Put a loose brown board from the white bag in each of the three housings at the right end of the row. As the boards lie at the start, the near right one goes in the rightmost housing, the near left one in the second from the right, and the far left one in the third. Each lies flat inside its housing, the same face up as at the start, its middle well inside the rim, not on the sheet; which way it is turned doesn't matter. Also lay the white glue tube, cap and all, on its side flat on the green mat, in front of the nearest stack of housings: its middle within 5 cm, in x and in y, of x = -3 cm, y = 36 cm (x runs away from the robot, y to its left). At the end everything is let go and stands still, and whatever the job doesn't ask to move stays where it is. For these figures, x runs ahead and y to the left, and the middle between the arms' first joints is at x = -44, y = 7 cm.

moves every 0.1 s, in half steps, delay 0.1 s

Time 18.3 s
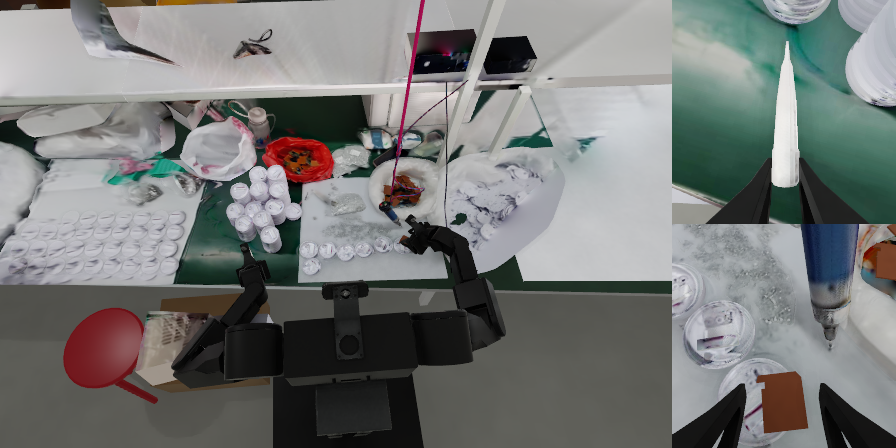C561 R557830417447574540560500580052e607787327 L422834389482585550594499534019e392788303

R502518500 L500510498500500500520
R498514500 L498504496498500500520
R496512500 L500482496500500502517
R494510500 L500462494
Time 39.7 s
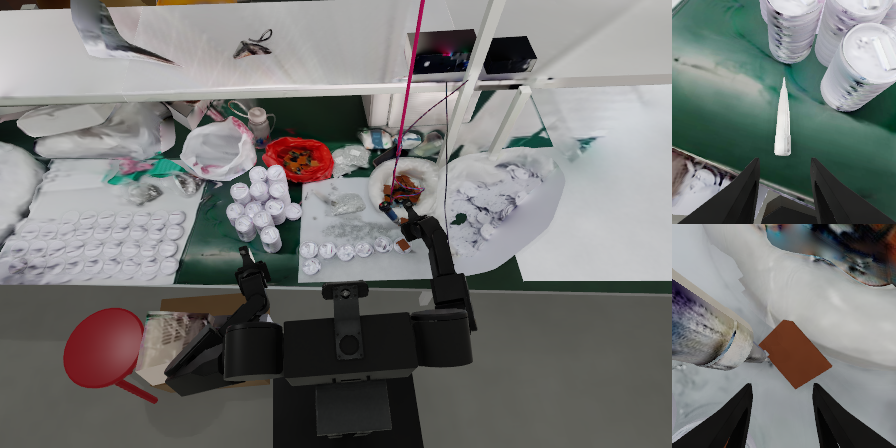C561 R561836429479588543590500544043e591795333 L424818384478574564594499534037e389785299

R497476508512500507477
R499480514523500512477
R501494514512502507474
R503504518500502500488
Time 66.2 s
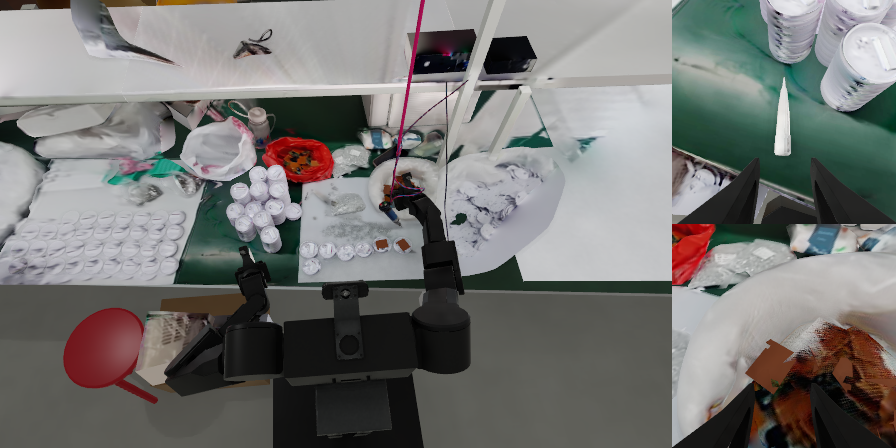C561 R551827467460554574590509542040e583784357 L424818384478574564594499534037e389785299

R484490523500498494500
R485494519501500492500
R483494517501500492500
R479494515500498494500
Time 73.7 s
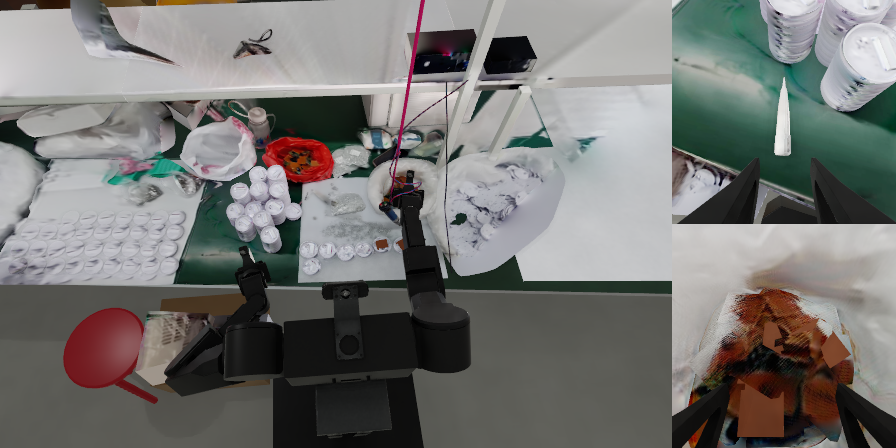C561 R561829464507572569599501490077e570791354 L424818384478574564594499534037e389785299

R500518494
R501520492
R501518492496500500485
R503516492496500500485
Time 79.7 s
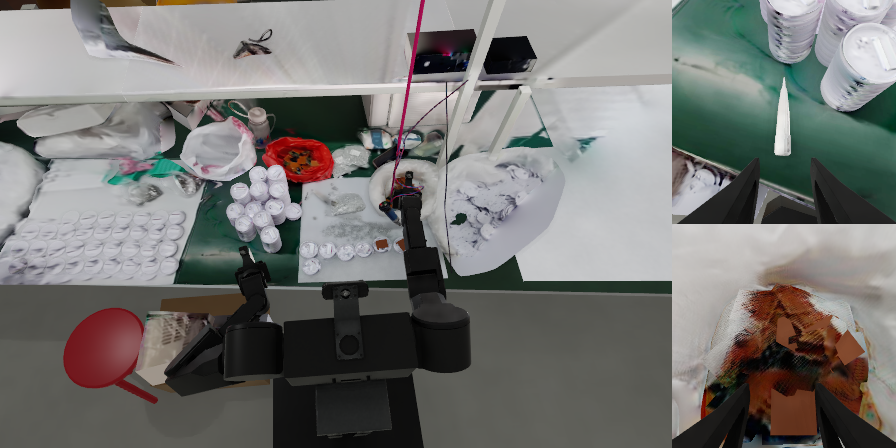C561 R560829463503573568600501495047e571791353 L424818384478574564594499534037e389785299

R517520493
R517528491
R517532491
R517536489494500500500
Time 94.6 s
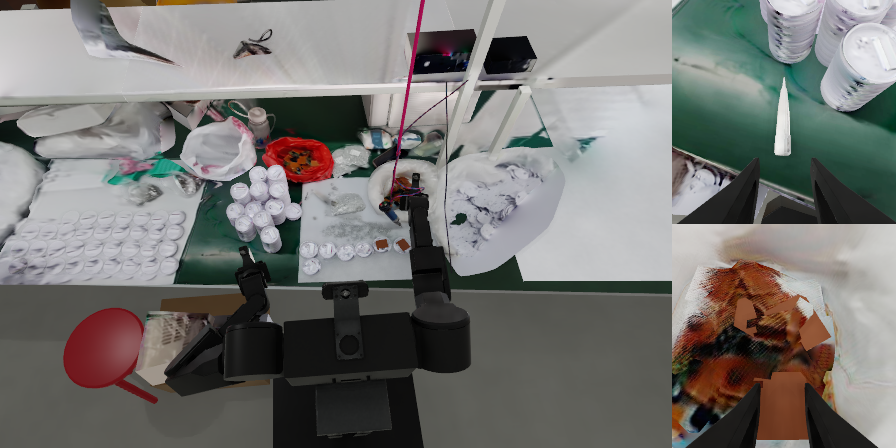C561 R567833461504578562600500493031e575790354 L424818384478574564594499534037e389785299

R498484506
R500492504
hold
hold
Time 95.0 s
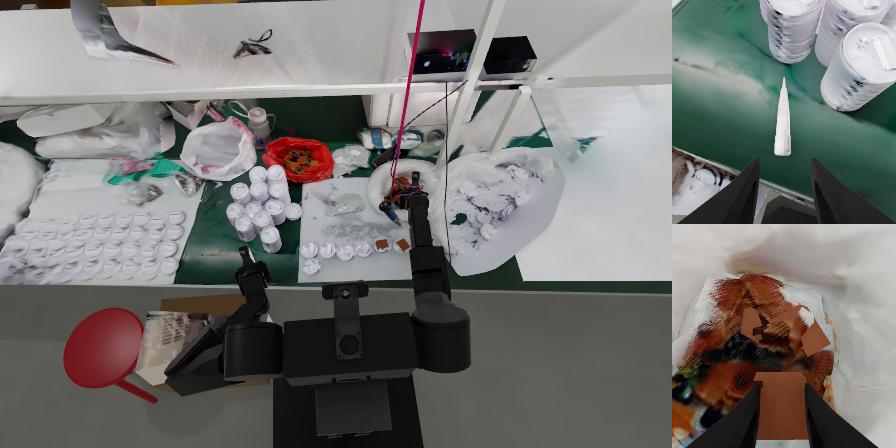C561 R566831462504577564600500494031e575791353 L424818384478574564594499534037e389785299

hold
R500482496510496505500
R503466492521492510500
R512460473527492516500
R533458456527494520500
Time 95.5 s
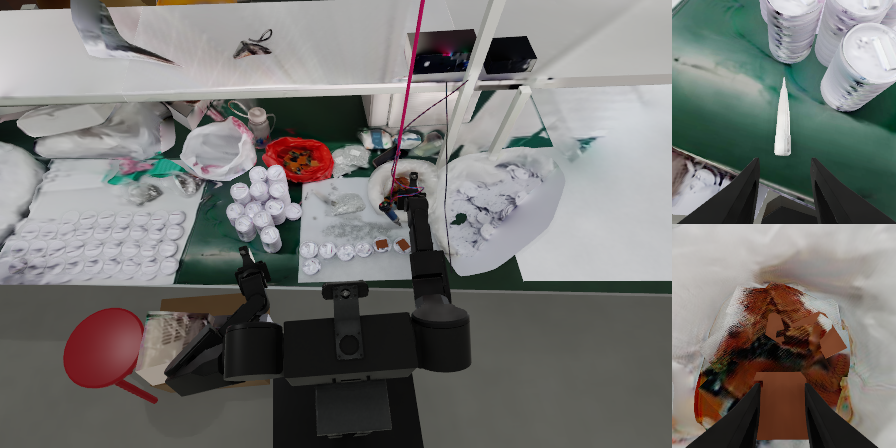C561 R562827460495571570600507500031e576793349 L424818384478574564594499534037e389785299

R536462442521496520500
R529466434517496519500
R517472459511498511500
R513480457508498507500
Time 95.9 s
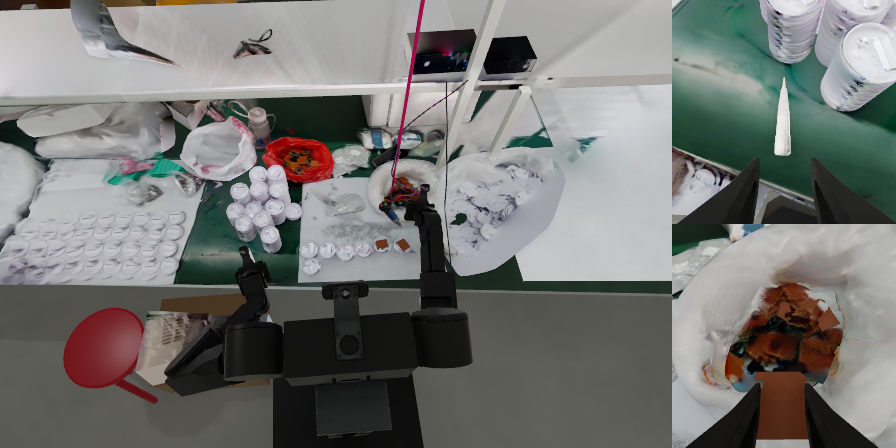C561 R564822449481560578597522507031e580800334 L424818384478574564594499534037e389785299

R502478446507496509500
R507482454506498504500
R497496452500498500500
R483484451500496500500
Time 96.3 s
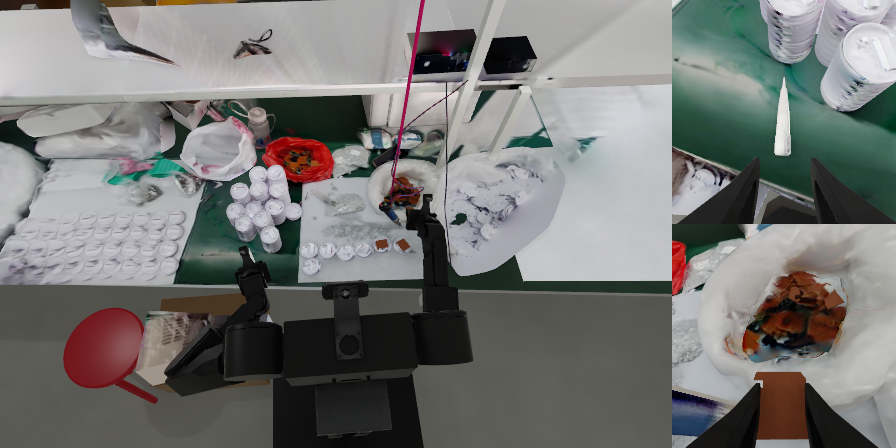C561 R563820439476557579596526510031e581803324 L424818384478574564594499534037e389785299

R485480463
R475492460500496500500
R459494455498494500500
R460492465500494500500
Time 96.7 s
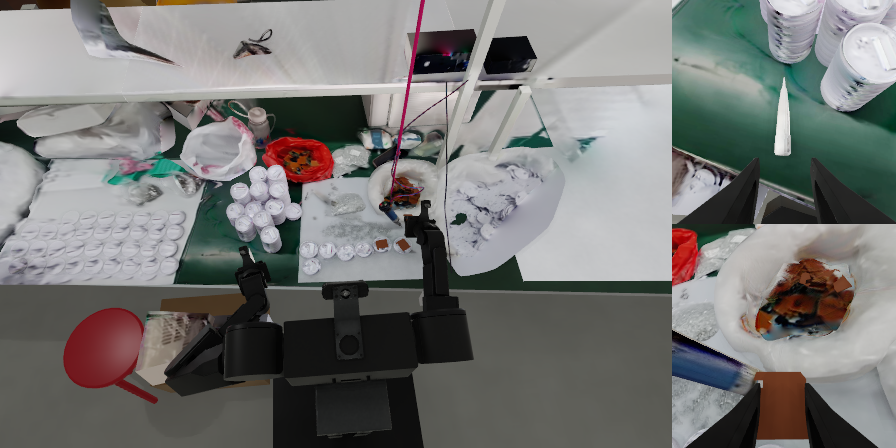C561 R559818430474558577596524514031e581805317 L424818384478574564594499534037e389785299

R454500467496494496500
R446500466495492492500
R448496472498492498500
R446504474496494498500
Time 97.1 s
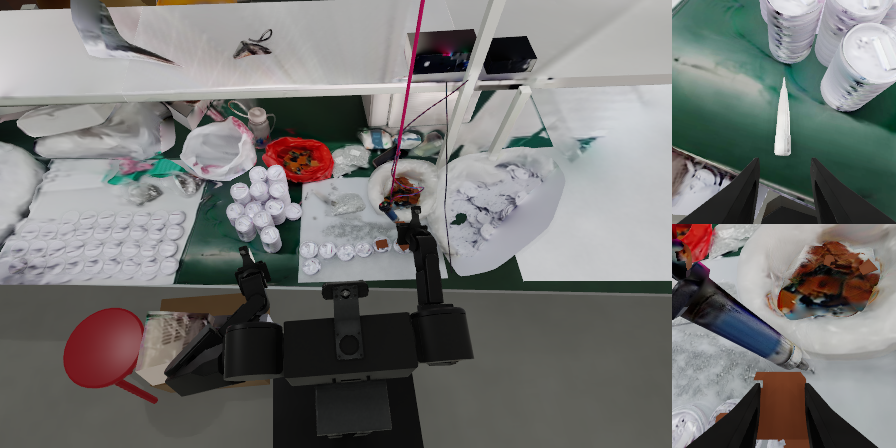C561 R549818423473561574596521518031e577806313 L424818384478574564594499534037e389785299

R446508472495494492500
R445504478496494496500
R444508476496494496500
R442510476495494490500
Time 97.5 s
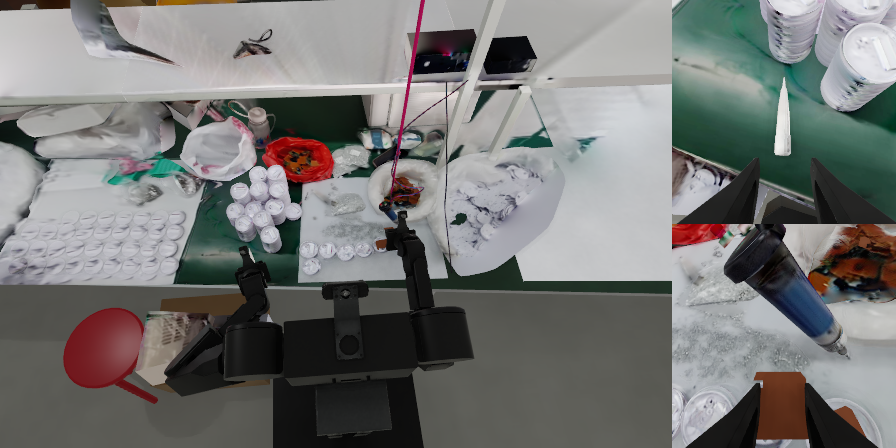C561 R542820419475566571597515519031e573808311 L424818384478574564594499534037e389785299

R447508480494494496500
R441512482494492496500
R447516482493494489500
R447514484494494494500
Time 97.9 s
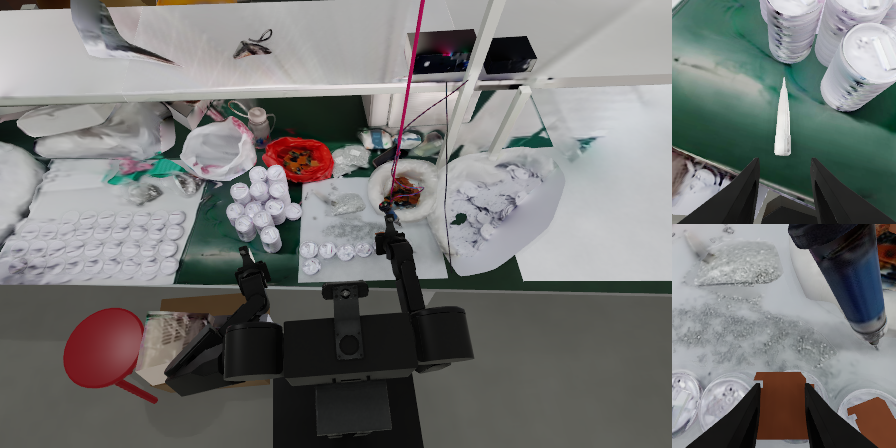C561 R534823416477570568597509522031e569809311 L424818384478574564594499534037e389785299

R451516486496494496500
R467522488495498492500
R467528488492498493500
R465528487492496495500
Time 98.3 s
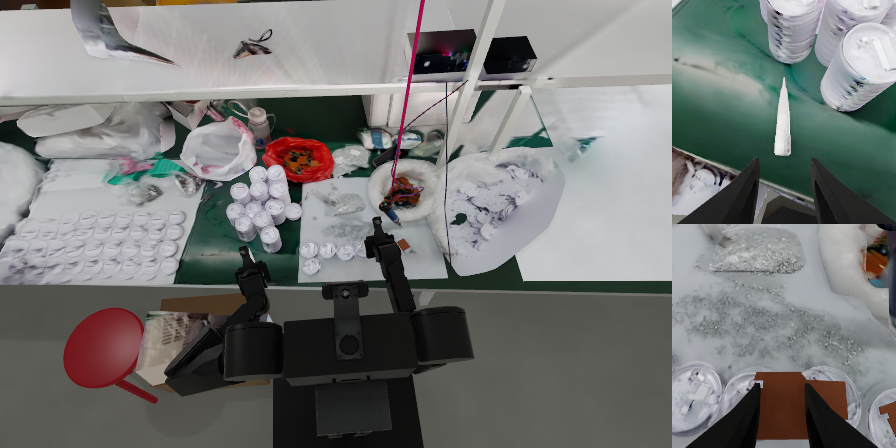C561 R526824413480572566597504525031e565809311 L424818384478574564594499534037e389785299

R479528490492498495500
R486528493492498495500
R488528495494498496500
R488528497494500496500
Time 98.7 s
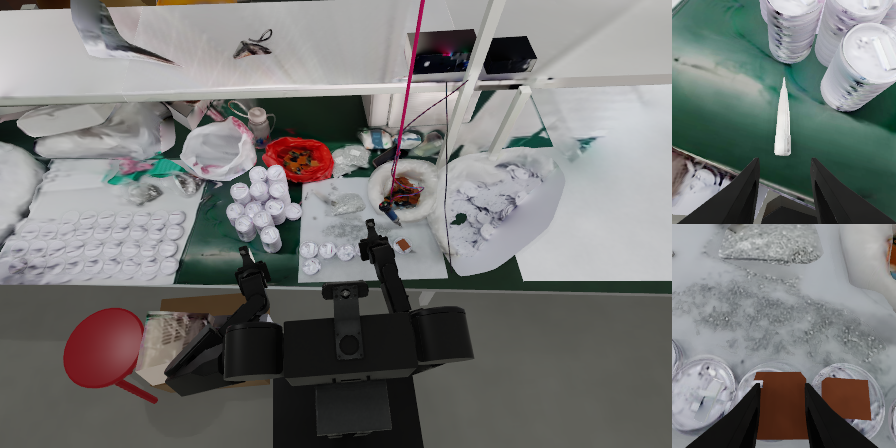C561 R522827412481574564596502527031e563810312 L424818384478574564594499534037e389785299

R488528495494500498500e505498510
R486526497494498498500e507498511
R494524500494496494500
R510518505496500494500
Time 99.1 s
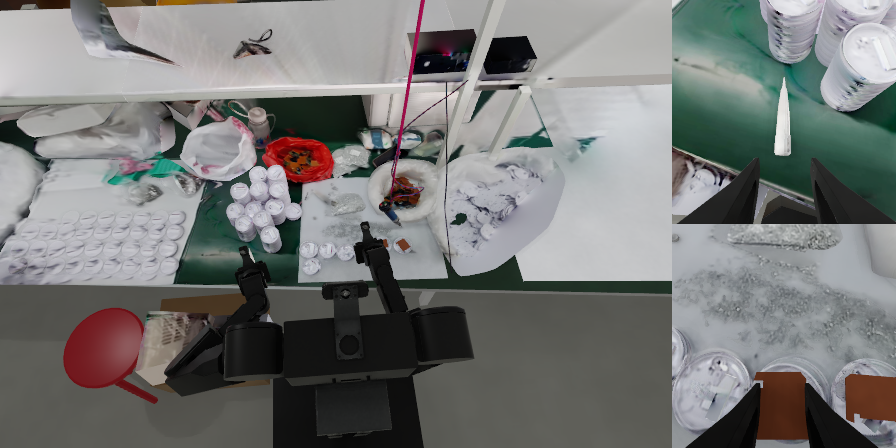C561 R518831410481577561596502528031e563810312 L424818384478574564594499534037e389785299

R512514505
R512510505
R512510505
R512510505
R512510505
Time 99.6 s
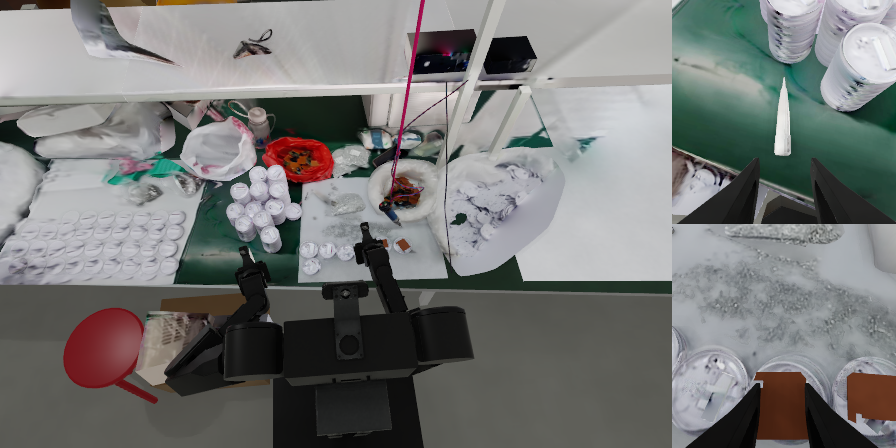C561 R519831410481577561596501528031e563810312 L424818384478574564594499534037e389785299

R510506505
R506502504
R504498504
R502498504
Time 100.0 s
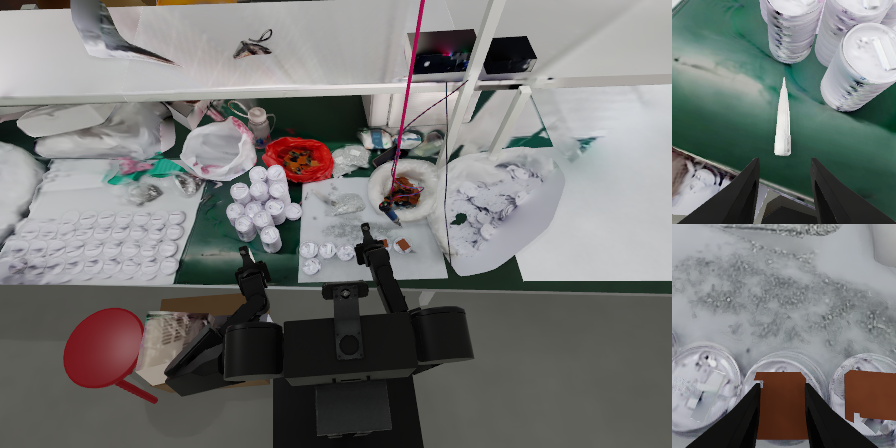C561 R520833410482578560596500528031e564809312 L424818384478574564594499534037e389785299

R502498504
hold
hold
hold
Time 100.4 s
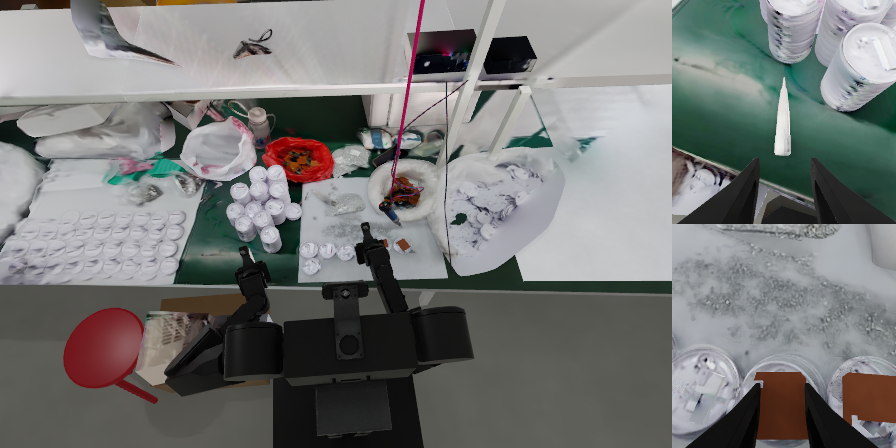C561 R520833411483578560596500528031e564809313 L424818384478574564594499534037e389785299

R502502502
R504504506500502500500
R502504504
R500504502
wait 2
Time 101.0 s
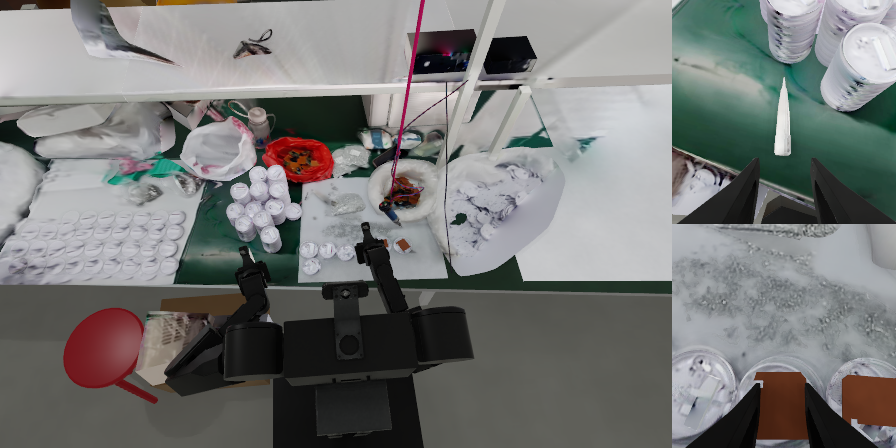C561 R520833411483578560596500527031e564809313 L424818384478574564594499534037e389785299

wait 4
R498504500
R500508500
R500510498
R500508498
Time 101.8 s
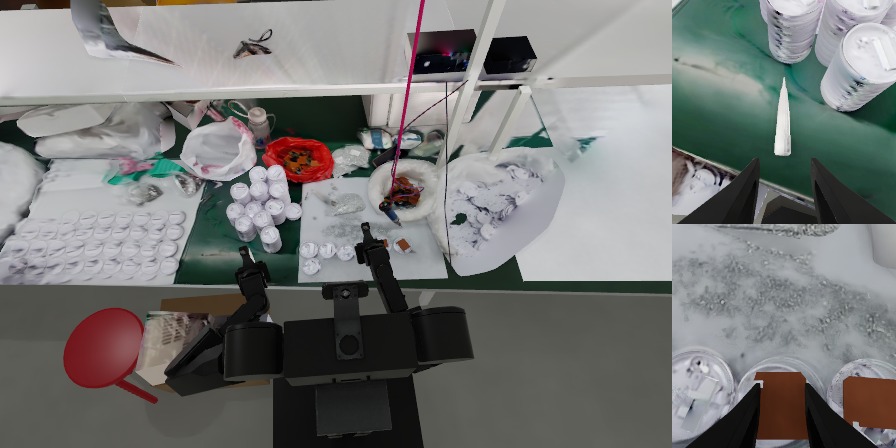C561 R520834411483578561596500527031e564809313 L424818384478574564594499534037e389785299

R500506498500502500517
R500504498500502500517
R498502496498500500512
R496502496
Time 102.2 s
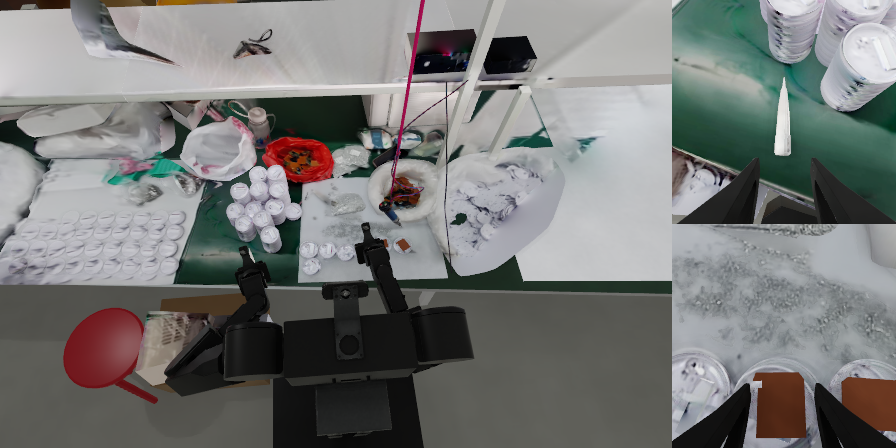C561 R520835412484577561596499527046e564809313 L424818384478574564594499534037e389785299

R496502498
R498502498
R498502496
R498488496
R500474498
R498452496506500502500
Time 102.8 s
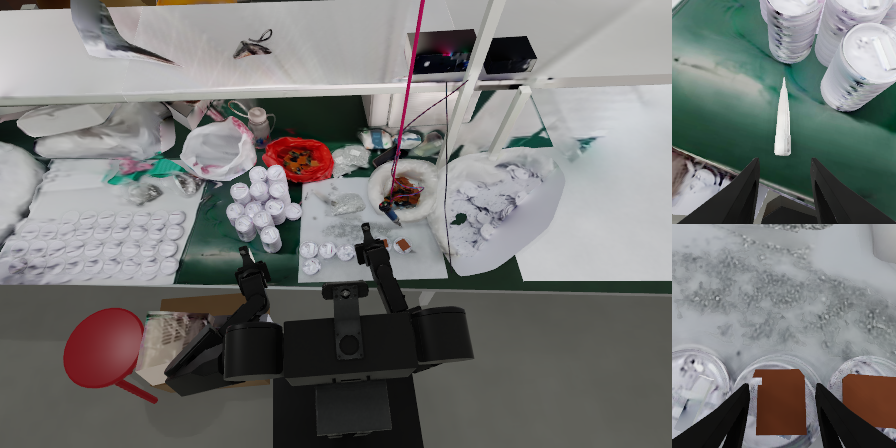C561 R521835411484579559596499527047e564809313 L424818384478574564594499534037e389785299

R498434494512500505500
R499426482516500505500e515500481
R502430468518500505500e518502469
R503448460514498503500
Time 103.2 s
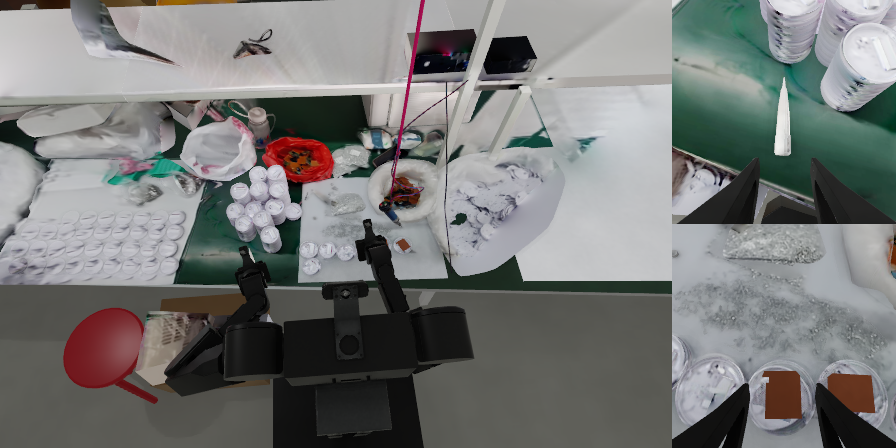C561 R520822409482573566597501526047e564809312 L424818384478574564594499534037e389785299

R505460464510498501500
R501472480508498501500
R503482490
R503496492
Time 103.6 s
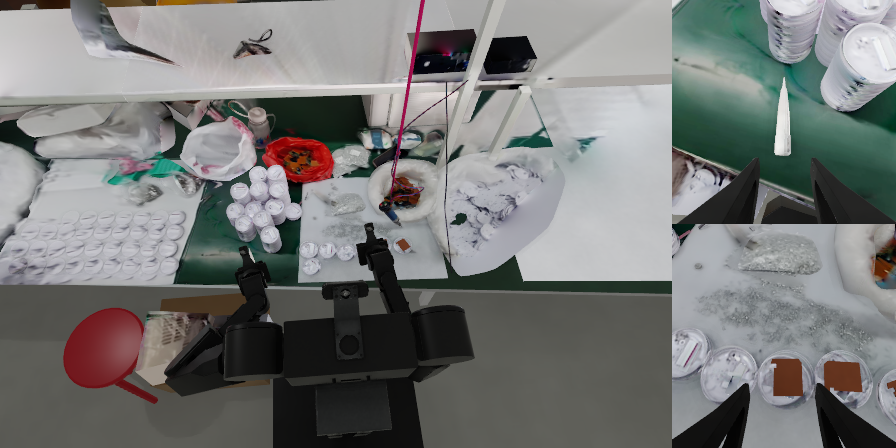C561 R521818405481570568597501526047e566810307 L424818384478574564594499534037e389785299

R503496492
R505498492
R502498494
hold
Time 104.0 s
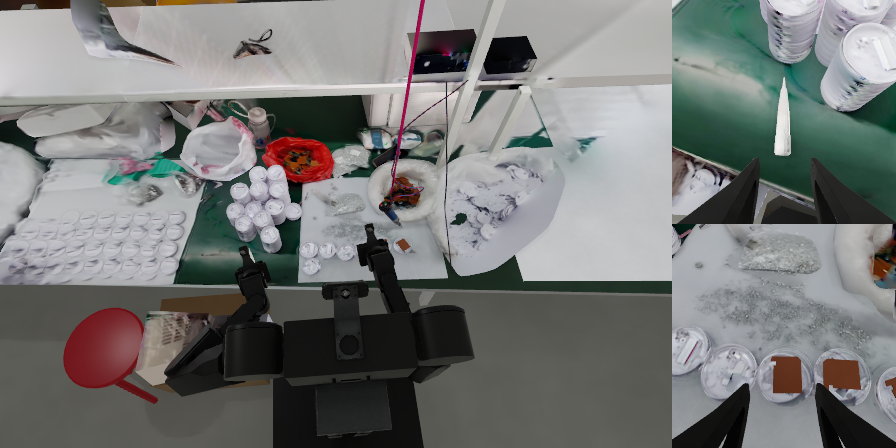C561 R521818405481570569597500526047e566810307 L424818384478574564594499534037e389785299

hold
hold
hold
hold
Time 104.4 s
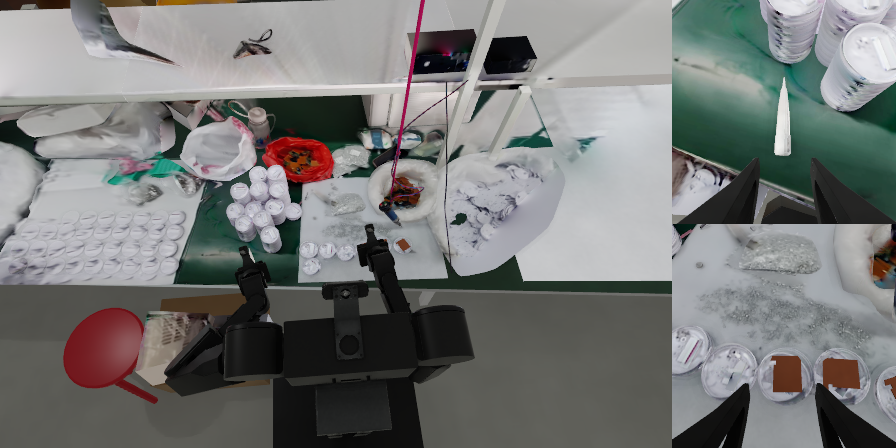C561 R521817405481570569596500526047e566810307 L424818384478574564594499534037e389785299

hold
hold
hold
hold
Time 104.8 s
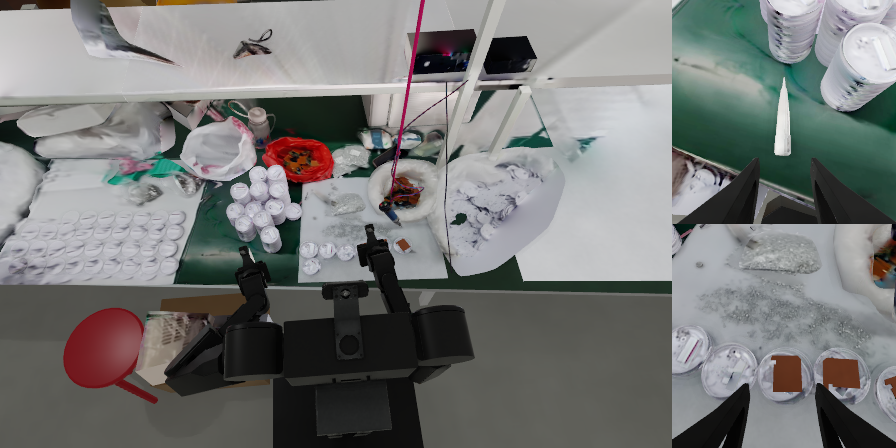C561 R521817404481570569596500526047e566810307 L424818384478574564594499534037e389785299

hold
hold
hold
hold
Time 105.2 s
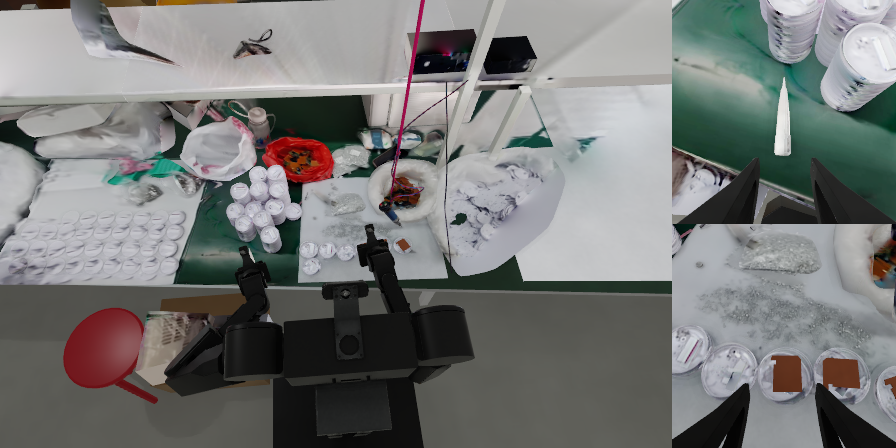C561 R521817404481570569596500526047e566810307 L424818384478574564594499534037e389785299

hold
hold
hold
hold
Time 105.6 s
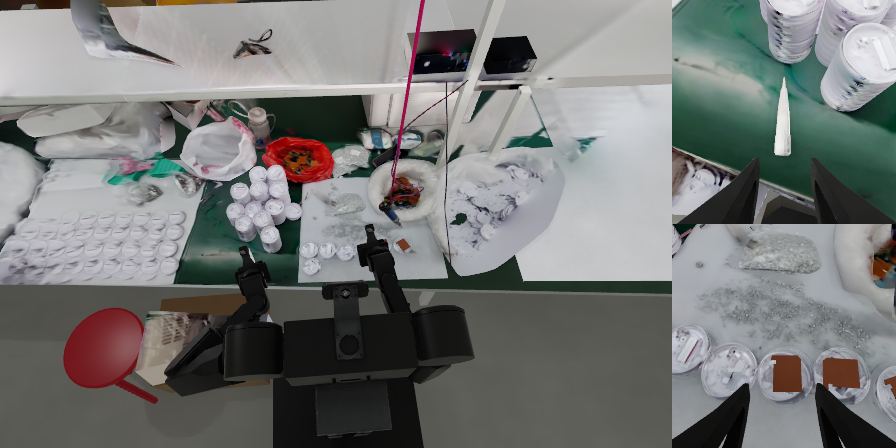C561 R521818404481570569596500526047e566810307 L424818384478574564594499534037e389785299

done
